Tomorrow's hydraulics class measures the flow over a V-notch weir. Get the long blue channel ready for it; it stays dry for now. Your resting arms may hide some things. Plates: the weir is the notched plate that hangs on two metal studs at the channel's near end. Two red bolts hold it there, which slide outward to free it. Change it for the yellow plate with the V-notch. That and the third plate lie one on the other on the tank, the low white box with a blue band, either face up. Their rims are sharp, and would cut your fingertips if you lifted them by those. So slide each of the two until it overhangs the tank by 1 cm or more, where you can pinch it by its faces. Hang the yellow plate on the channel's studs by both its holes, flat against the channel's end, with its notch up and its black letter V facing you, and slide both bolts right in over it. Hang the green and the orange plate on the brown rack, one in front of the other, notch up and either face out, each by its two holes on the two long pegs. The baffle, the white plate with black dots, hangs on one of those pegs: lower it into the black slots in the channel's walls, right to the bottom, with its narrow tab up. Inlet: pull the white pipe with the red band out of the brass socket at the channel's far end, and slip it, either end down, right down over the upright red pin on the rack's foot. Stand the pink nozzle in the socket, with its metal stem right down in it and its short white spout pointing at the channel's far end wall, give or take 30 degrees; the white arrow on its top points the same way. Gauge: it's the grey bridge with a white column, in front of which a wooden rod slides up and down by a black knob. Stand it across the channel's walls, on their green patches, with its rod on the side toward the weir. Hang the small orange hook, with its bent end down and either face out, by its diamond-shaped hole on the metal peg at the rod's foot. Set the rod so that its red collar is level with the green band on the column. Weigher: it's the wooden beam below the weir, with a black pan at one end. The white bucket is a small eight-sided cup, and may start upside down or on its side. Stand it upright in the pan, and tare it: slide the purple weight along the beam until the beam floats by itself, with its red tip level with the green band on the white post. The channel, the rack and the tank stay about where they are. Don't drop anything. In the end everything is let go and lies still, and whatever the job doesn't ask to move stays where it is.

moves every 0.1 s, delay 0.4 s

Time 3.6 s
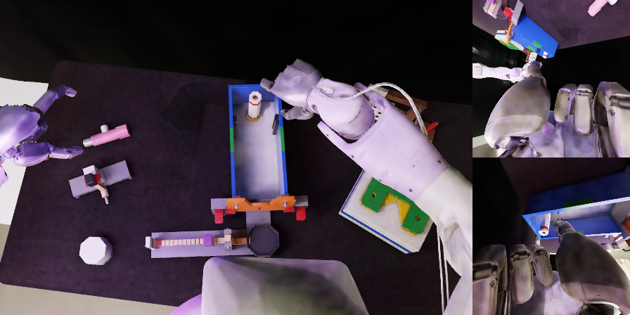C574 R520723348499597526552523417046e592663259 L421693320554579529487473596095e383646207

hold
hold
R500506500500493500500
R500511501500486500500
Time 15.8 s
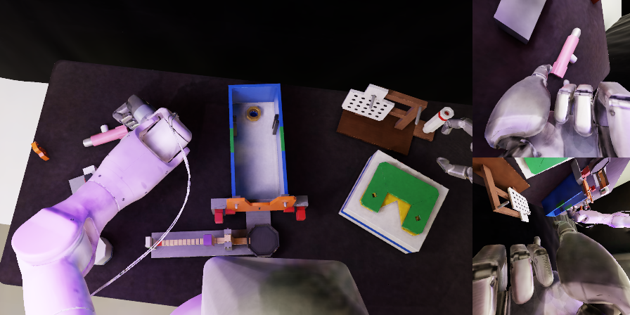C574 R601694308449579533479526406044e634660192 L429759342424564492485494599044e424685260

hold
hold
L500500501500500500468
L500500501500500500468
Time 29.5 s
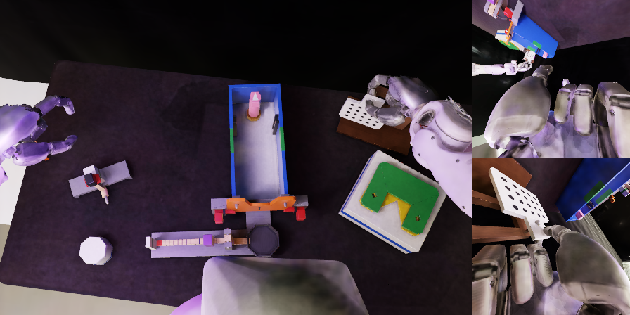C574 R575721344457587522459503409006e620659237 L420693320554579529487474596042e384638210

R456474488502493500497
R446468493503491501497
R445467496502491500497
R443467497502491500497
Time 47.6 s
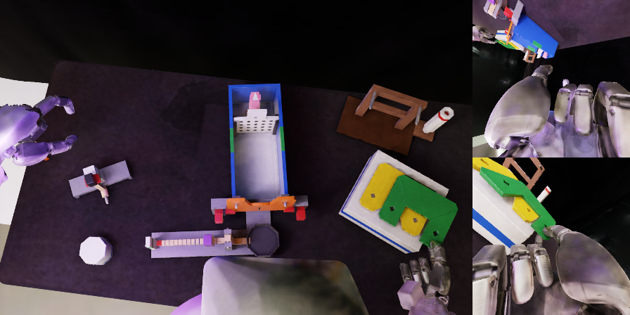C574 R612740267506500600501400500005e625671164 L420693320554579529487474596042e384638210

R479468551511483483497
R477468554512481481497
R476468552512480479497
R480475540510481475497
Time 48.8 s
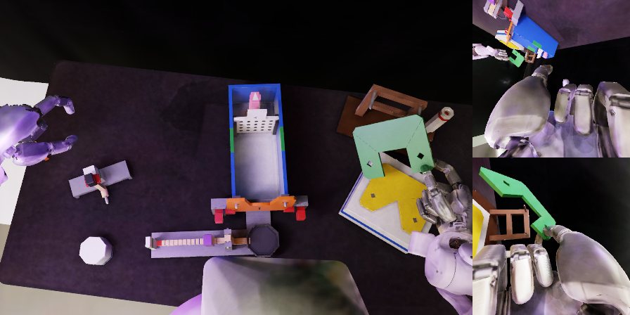C574 R598711305436505577437439452005e633662191 L420693320554579529487474596042e384638210

R492491513505485469497
R491492513505485469497
R491492513505484470497
R490495515500486469497
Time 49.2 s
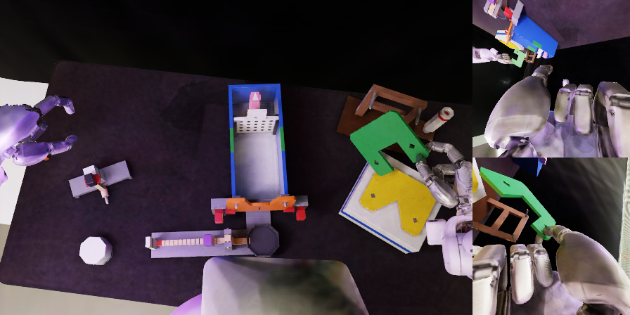C574 R595707311429533562430475433005e634660194 L420693320554579529487474596042e384638210

R489499517496489468497
R487504518491492469497
R486509519487495469497
R485512520485497469497
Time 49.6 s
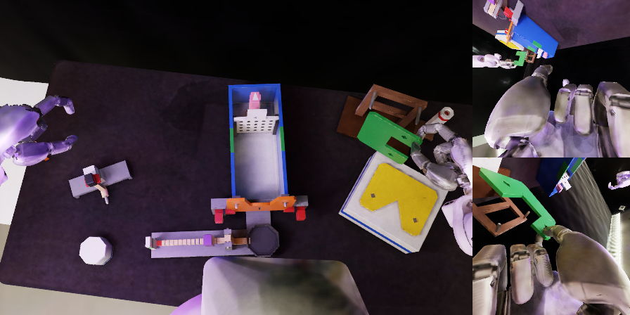C574 R591705317439564547443507418005e633655202 L420693320554579529487474596042e384638210

R484513520483498469497
R483513519483499469497e460471559
R483514519483499469497e450477558
R483515519483499470497
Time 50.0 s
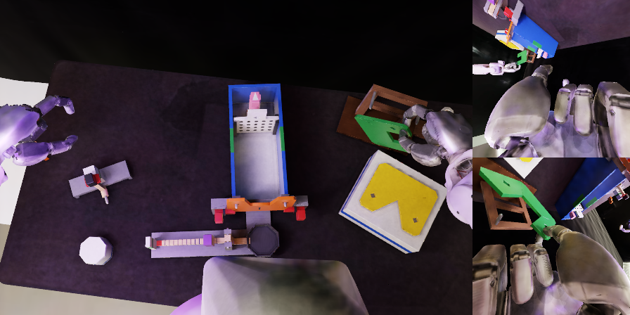C574 R586709325473592527455513411005e627645219 L420693320554579529487474596042e384638210

R482514520483498470497
R485514519485498474497
R488515518488499479497e434504534
R493509509494500489497e460501517
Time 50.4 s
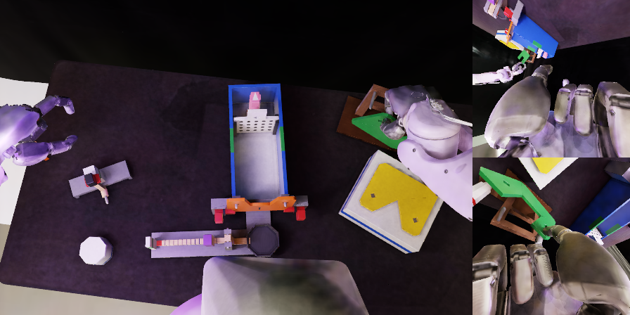C574 R581715333517599499460506409005e609635243 L420693320554579529487474596042e384638210

R496501502499499497497
hold
hold
hold
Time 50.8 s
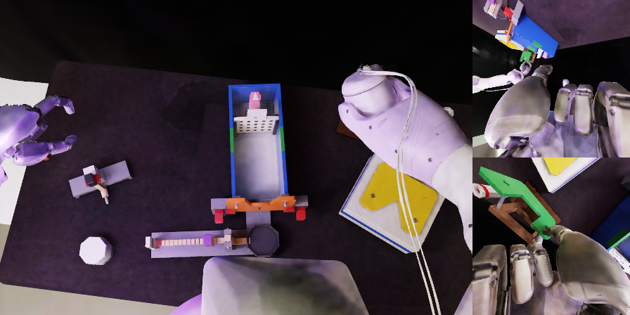C574 R576721340544588483463500407005e588634258 L420693320554579529487474596042e384638210

hold
R500500502
R500499503
hold
R500500502501500500497e489492501
R500500503e487491501
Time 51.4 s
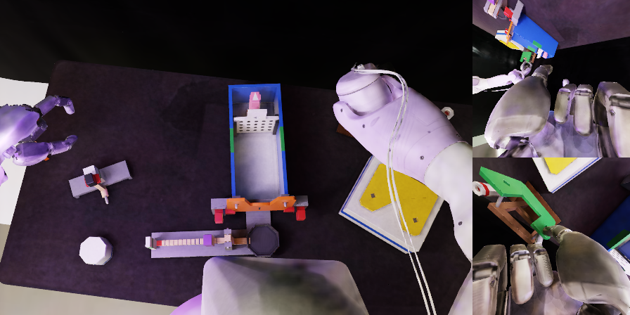C574 R577720340544588483462500407005e586634259 L420693320554579529487474596042e384638210

R500499504
R500500503
R500500503
R500500502e490495501
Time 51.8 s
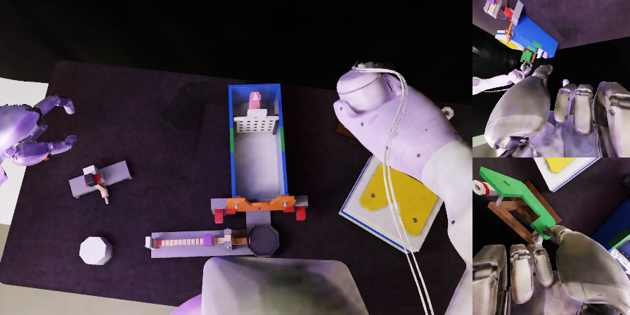C574 R577720341544588483462501407005e584633260 L420693320554579529487474596042e384638210

R501501502e488494501
R500499504
R500500503
R501501502
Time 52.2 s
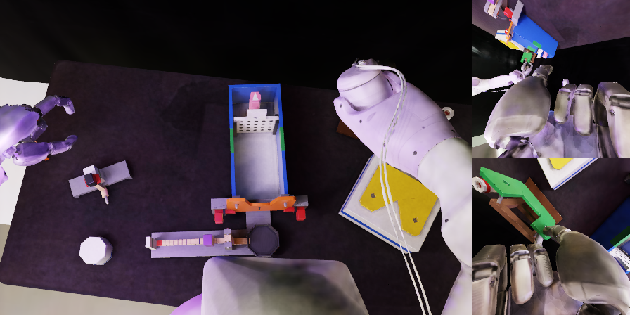C574 R577721342544588483462501407005e581632260 L420693320554579529487474596042e384638210

R501501502
R501500503
Re494498500
Re494497500
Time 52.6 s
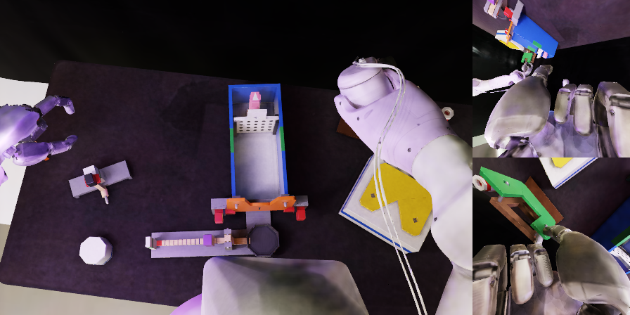C574 R577720343544588483462501407005e579631261 L420693320554579529487474596042e384638210

hold
hold
hold
R501500506
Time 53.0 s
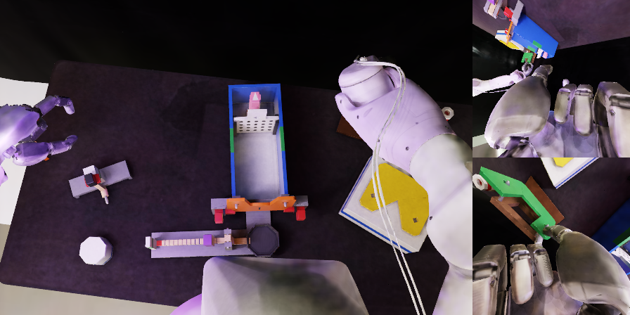C574 R578720344544588483463501407005e578632261 L420693320554579529487474596042e384638210

R503501511
R505502513
R505502513
R503501509
R502501506
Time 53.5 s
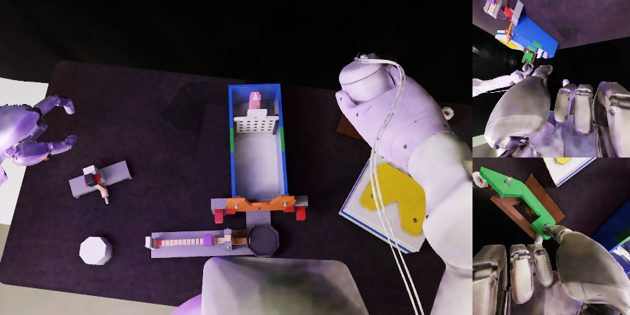C574 R578720347544588483462501407005e577633262 L420693320554579529487474596042e384638210

R502501505
R502501504
R501501502
hold
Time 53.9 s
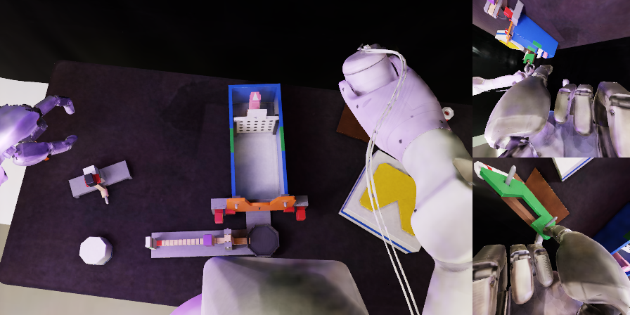C574 R580721351544588483462501407005e575637263 L420693320554579529487474596042e384638210

hold
hold
R500500500501500500514
R500500500501500500514
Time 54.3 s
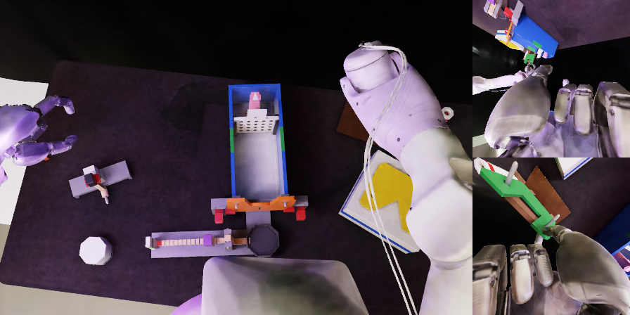C574 R581721352544588483462501407005e575638264 L420693320554579529487474596042e384638210

R500499500500500500510
hold
hold
hold
hold
